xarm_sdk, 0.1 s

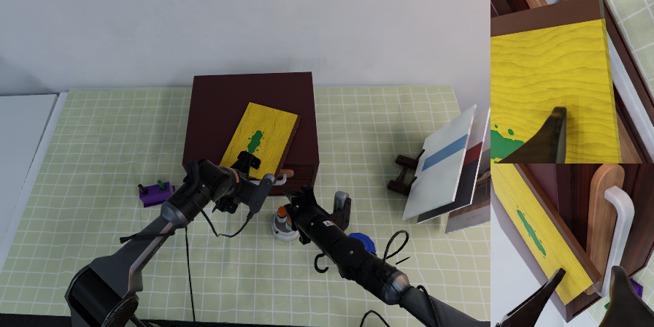R 309 -36 205, 71 49 -51, -57 -2 -82, 34. L 350 71 203, 39 -23 -89, -77 45 -46, 89. Camera 3 -11 945, 47 10 -88, 7 -99 -8
right.set_servo_cartesian([308.6, -36.2, 205.3, -121.8, 15.2, -64.8])
right.set_gripper_position(292)
left.set_servo_cartesian([349.9, 70.7, 203.0, -152.9, 0.0, -120.2])
left.set_gripper_position(756)

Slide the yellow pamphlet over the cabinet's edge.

left.set_servo_cartesian([346.8, 69.8, 212.4, -153.3, -0.1, -120.6])
left.set_gripper_position(752)
